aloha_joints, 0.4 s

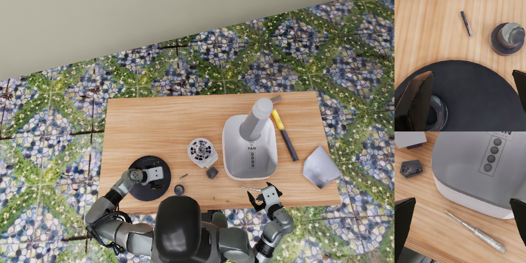R joints 12 -17 -51 -37 -1 42 79, 176 -277 180, 74 32 -59, 40 -92 -1, 82. L joints -38 73 -47 -8 -31 16 -45, 236 130 94, 11 -61 -79, -99 -15 -1, 68. Camera 66 -42 1169, 34 1 -94, 0 -100 -1
[-0.656, 1.283, -0.829, -0.148, -0.536, 0.273, -0.794, 0.83, 0.212, -0.297, -0.884, -0.653, -0.011, 0.742, 1.385, 1.00]

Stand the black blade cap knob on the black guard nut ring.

[-0.792, 1.223, -0.934, -0.241, -0.376, 0.262, -0.984, 0.83, 0.212, -0.297, -0.884, -0.653, -0.011, 0.742, 1.385, 1.00]
